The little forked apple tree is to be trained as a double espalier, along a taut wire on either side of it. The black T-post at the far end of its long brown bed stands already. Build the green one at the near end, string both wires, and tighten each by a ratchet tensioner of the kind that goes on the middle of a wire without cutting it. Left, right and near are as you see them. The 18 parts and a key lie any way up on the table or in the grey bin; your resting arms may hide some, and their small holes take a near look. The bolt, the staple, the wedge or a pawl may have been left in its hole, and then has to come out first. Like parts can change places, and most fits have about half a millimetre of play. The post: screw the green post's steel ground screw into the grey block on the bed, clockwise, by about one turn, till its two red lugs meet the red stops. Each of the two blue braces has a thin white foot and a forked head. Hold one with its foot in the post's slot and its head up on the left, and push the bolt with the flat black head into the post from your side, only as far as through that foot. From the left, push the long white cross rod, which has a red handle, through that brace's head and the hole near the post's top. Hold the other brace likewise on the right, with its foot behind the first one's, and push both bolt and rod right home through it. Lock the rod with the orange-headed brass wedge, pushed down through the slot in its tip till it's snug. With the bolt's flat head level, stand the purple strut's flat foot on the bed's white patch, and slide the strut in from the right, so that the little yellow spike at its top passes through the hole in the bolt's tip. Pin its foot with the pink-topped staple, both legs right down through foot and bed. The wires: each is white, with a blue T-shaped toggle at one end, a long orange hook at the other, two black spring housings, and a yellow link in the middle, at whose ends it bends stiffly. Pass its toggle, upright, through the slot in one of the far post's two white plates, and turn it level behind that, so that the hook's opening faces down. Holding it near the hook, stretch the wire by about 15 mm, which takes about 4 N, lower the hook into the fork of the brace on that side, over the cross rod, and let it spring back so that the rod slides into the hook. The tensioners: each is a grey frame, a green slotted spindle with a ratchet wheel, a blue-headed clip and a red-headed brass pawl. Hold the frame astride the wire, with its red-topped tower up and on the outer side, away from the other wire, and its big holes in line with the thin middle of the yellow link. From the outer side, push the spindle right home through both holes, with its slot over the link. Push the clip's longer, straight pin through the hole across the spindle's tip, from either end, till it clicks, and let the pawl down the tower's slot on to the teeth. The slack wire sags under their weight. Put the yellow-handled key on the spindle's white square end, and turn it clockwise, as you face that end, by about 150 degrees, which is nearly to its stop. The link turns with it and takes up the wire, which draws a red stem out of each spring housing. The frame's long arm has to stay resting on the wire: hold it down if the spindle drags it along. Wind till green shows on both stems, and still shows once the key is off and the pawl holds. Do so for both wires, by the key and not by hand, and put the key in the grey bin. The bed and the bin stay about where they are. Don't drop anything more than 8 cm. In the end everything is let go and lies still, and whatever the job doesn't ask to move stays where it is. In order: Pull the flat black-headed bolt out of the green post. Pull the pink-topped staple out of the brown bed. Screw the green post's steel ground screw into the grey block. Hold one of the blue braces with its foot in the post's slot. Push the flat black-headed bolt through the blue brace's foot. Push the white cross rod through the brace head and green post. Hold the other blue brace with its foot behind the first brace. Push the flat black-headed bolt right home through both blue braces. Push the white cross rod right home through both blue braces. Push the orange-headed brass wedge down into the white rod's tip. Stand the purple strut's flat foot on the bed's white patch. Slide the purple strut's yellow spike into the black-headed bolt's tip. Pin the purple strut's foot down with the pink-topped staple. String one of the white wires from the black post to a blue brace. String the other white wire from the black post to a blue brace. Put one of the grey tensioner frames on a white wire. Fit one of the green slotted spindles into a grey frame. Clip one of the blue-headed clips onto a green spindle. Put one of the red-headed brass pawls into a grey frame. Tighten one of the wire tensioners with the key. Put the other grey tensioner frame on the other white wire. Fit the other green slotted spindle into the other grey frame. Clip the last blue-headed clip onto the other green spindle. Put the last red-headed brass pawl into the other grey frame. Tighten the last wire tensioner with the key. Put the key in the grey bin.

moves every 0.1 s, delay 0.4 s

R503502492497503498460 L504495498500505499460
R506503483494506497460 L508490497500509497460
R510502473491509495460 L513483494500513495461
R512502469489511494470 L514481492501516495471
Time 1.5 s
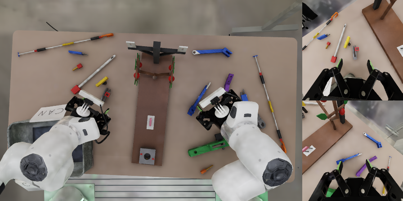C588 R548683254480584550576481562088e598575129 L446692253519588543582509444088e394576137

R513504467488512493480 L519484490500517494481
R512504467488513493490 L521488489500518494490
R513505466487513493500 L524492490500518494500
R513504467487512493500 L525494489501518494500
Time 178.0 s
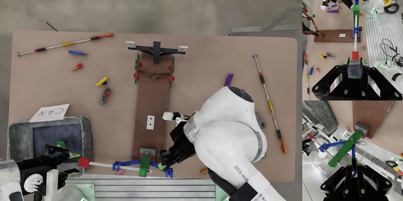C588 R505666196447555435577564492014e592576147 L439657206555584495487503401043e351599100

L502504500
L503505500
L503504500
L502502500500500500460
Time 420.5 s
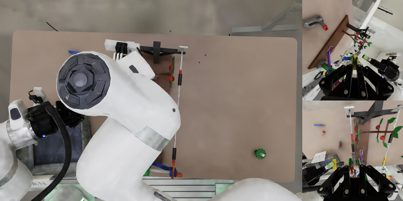C588 R481643256501600500600499493031e569593175 L452653250592526530507415553010e396576126

R520503495 L504488497495505504490
R521502495501498500500 L504486498496505505490
R526504493501497499500 L506484495494507506490
R537505491502497498500 L509476494493509508490
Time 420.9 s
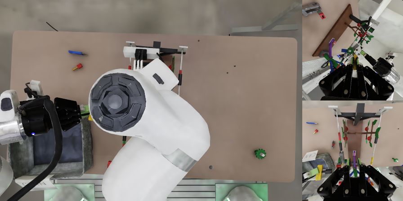C588 R496643252505600505600495499031e577585166 L457641247591539513524423560010e396577125

R524502493 L505484498495505505490
R521503494501498499500 L505489496495504505490
R526505494500497499500 L509485493494506507490
R537504493501497499500 L513476493494508510490
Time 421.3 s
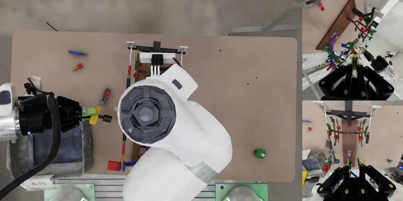C588 R508644249507600506600493503031e582581157 L460633245588547503535430562010e396576126

R523502493 L507485498496505506490
R521503493501498500500 L507491496496504506490
R526505494 L511489492495505508490
R537504492501498499500 L518480490494507511490
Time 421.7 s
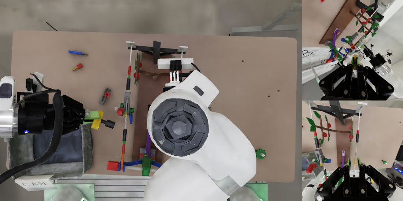C588 R519645247508599508599491506031e587578148 L464626242583555492547438563010e397576129

R523502493 L510487496496505507490
R520503493 L509494496496504507490
R527504495500498500500 L514493492496505509490
R537504493 L523486488496507512490
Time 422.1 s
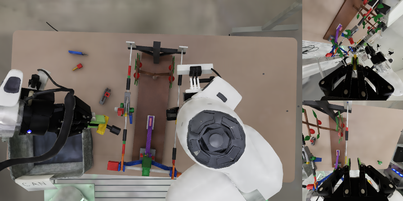C588 R531646244509599509599490509031e590576139 L470620239576563483557447562010e398576133

R522502493 L513491495498504507490
R520504493500498501500 L510497495498503507490
R527504494 L515498490497504509490
R537504492500498501500 L526495486498506513490
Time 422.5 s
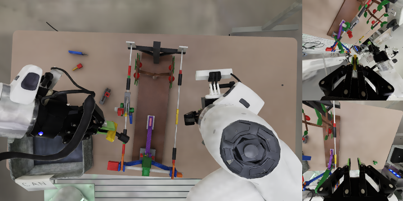C588 R543647241510599510599489511031e594575130 L478616235566571474569458559010e399576138

R522502493 L516496495499503508490
R519503494 L512500496499503508490
R526504494500498501500 L516501491499504510490
R538503492 L528500487499505513490
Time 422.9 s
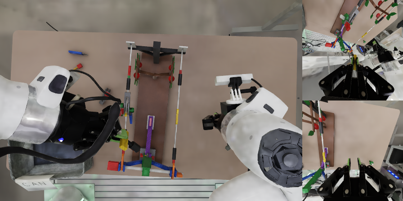C588 R554648238509599510599490513031e596576123 L485615230556577469576467555010e401576142

R524502493 L517499494500503508490
R520503494501498501500 L511500496500503508490
R525504495501498502500 L516500492501503510490
R537504492501498503500 L529500487502504513490
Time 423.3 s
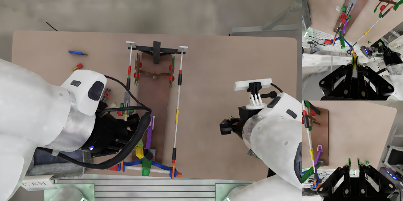C588 R565649235508599511598490515031e599577116 L494615225544583466583477550010e404577148

R523502494 L518500494501502509490
R519503495501499501500 L512502497502502508490
R526504495501498501500 L516504493503503510490
R538504492501498503500 L529506486505505513490
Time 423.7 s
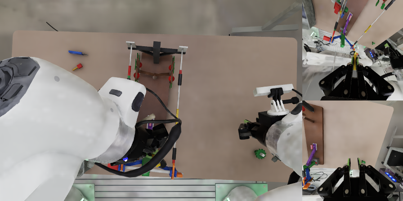C588 R576649233506599512598492517031e601579109 L503615220531589465588487545010e408579154

R524502494501499502500 L520503493503503508490
R519502495501498502500 L513508499503501507490
R523504495501497501500 L513514496505502509490
R535504493502498503500 L526520488508504512490
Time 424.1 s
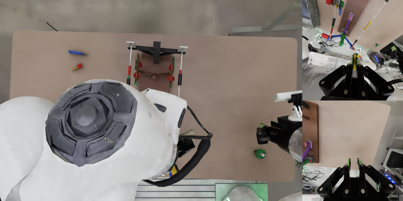C588 R587651230503599513598495519031e603581103 L512617215517593468592496539010e413581161

R528502493502498502500 L524524491508504511490
R518502495501498501500 L513527499508503509490
R516502497501499501500 L511529499509503509490
R512502498 L508518498506501506490
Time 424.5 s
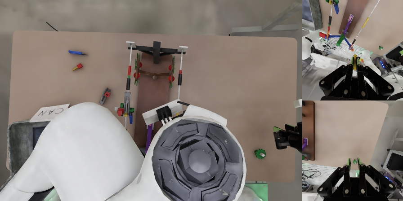C588 R598651227499599515598498522031e605583098 L520623211505597475594504535010e420585165

R508501498 L507519499507501505490
R505501498500499500500 L503524504508502505490
R508501498 L506536501511504507490
R507501498 L506524498507502504490
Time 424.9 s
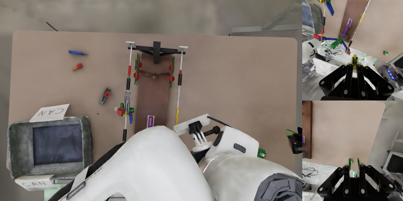C588 R605652226497599517597499523031e606585095 L527634208493599486594512531010e427588166

R502501498 L503520503508501503490
L502524505510502503490
L506537499513504504490
L504524498508502502490
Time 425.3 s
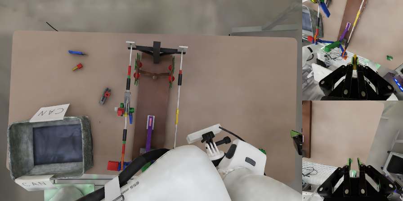C588 R607652225496599517597500524031e606586094 L530645207486599497595514528010e430589164

L501519504508501501490
L503523505510502501490
L507537498513504502490
L504525498509502501490
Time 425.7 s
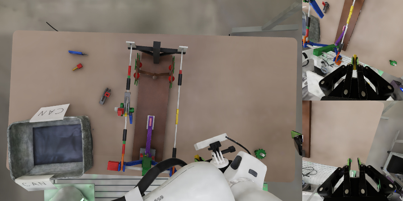C588 R607652225496599517597500524031e606586094 L532656205483598511596514525010e431588161

L503519505508502500490
L504523506510503499490
L507536499513504499490
L504524499509502499490
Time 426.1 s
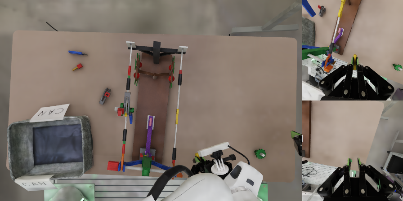C588 R607652225496599517597499524031e606586094 L535667204483596524597512522010e431588159

L503519504508502498490
L505523506510503497490
L505532500511504497490
L503527500507503497490
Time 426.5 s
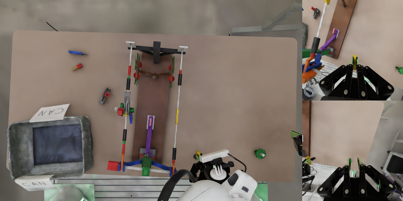C588 R607652225496599517597499524031e606586094 L538678204487592538598507518010e432588158

L501517506504501498490
L500515507503500499490
L501512502503500499490
L501508502
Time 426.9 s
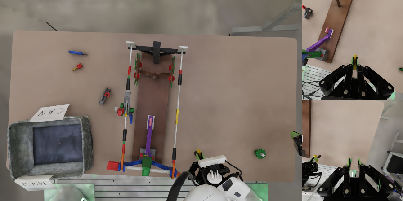C588 R607652225496599517597499524031e606586094 L540689203493588548599501514010e434588157

L499506505
L498507505
L500508504
L500507503
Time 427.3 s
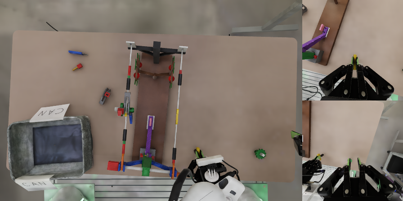C588 R607652225496599517597499524031e606586094 L540694203494587550599499513010e435589158

L500507503
L499507504
L499504504
L499501504
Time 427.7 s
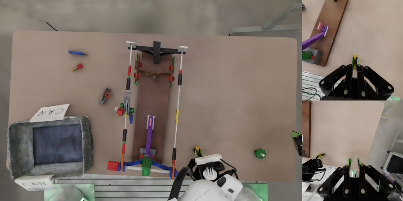C588 R607652225496599517597499524031e606586094 L540697203494587550599499513010e435590159

L499501503
L499501503
L499501503
L499501502
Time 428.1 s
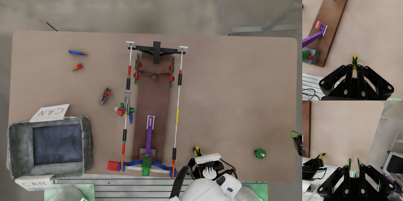C588 R607652225496599517597499524031e606586094 L540698204494586550599499513010e436590159

hold
hold
hold
L500501500500500500515
L500501500500500500515
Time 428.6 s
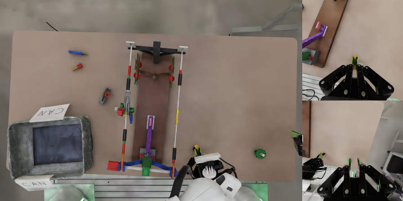C588 R607652225496599517597499524031e606586094 L540698204494586550599499513010e436590159

L500501500500500500515
L501498500500500500507
L501496500
L500497499
hold
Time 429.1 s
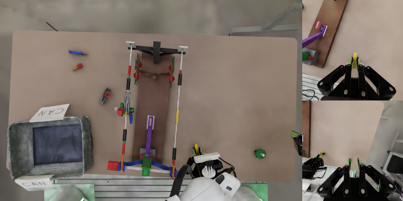C588 R607652225496599517597499524031e606586094 L540700204494586550599499513025e436591159

hold
hold
hold
hold
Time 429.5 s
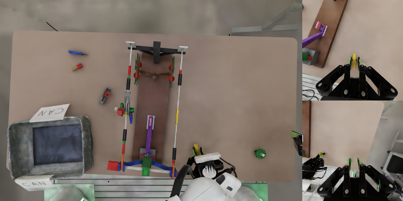C588 R607652225496599517597499524031e606586094 L540699204494586550599499513025e436591159

L500493497
L501487493
L502480489
L502479488
L501488493
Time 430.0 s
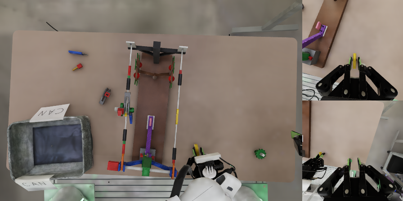C588 R607652225496599517597499524031e606586094 L540697204494586550599499513025e436590158

L500497499
L500503501
L501502501
hold
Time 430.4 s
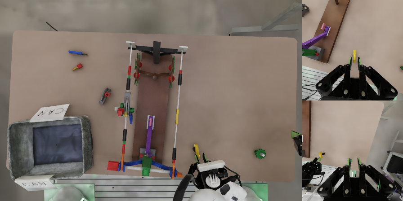C588 R607652225496599517597499524031e606586094 L540690200494586550599499513025e434588156

hold
hold
hold
L501496498500500499506
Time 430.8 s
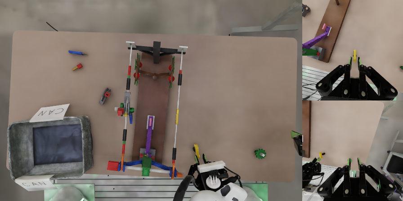C588 R607652225496599517597499524031e606586094 L540690200494586550599499513025e434588156

L501491496500500499506
L500477495500501500505
L498467495499503501500
L498454497498504501500
L498449498497504501500
L498446499497504501500
L498446498496505501500
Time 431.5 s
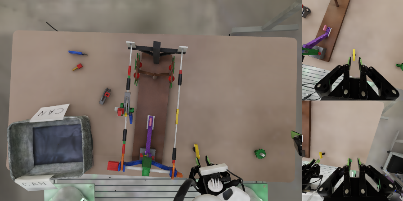C588 R607652225496599517597499524031e606586094 L541682199496586550599499511031e431586154

L493448501496505501500
L489449504497504501500
L477456510497504501500
L468463513497505501500
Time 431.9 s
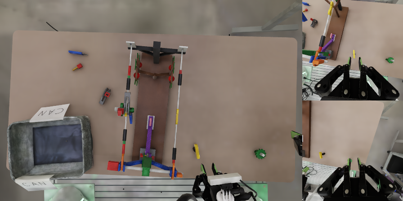C588 R607652225496599517597499524031e606586094 L541660198499588547600500504031e425582149

L463479517497504501500
L466491515498504500500
L471499512498504500500
L469498514498503500500
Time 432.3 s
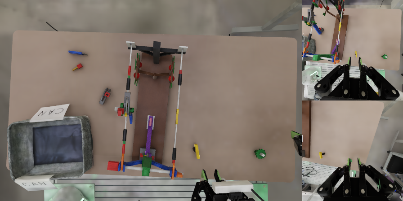C588 R607652225496599517597499524031e606586094 L531639204500590543600501497031e416579144

L467498515498503500500
L467501515498503500500
L481502508
L481500507499502500500
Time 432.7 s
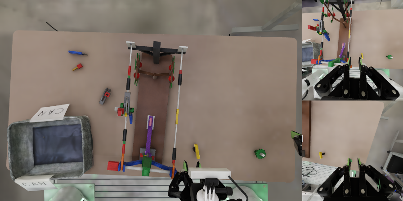C588 R607652225496599517597499524031e606586094 L520637210502591541600502492031e408577139

L476501510498503500500
L464501516498503500500
L479500510
L483501505499502500500
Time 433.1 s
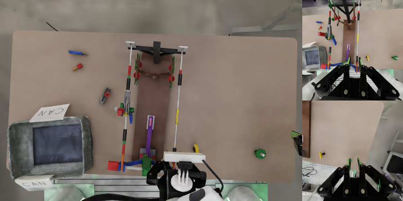C588 R607652225496599517597499524031e606586094 L511638215503592539599502488031e401576134

L477501509498503500500
L464501517498503500500
L479500509
L483501506499502500500
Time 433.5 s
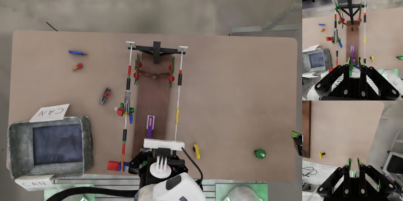C588 R607652225496599517597499524031e606586094 L501638220504593537599502485031e397576130

L477501510498503500500
L464500517497503500500
L479500508
L484501506499503500500
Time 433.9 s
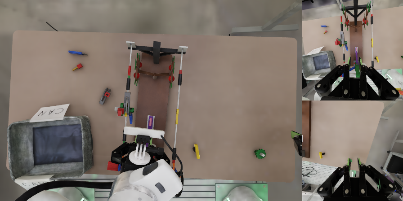C588 R607652225496599517597499524031e606586094 L491638226505594535598502481031e393576128

L478502510499503500500
L465501517498503500500
L479500509
L483500506499502500500
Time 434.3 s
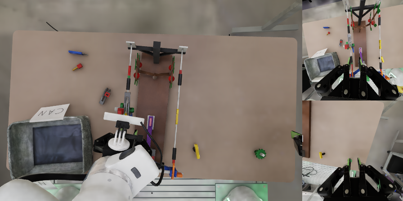C588 R607652225496599517597499524031e606586094 L482638231506595532597502477031e391576127

L477501509499503500500
L464500516498503500500
L479500508
L484503507499502500500
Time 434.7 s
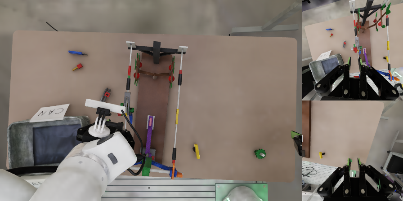C588 R607652225496599517597499524031e606586094 L472638237507595530596502474031e388577126

L479506509498503501500
L466507517498503500500e492500505
L470514515498503500500e492500505
L478521511498504500500
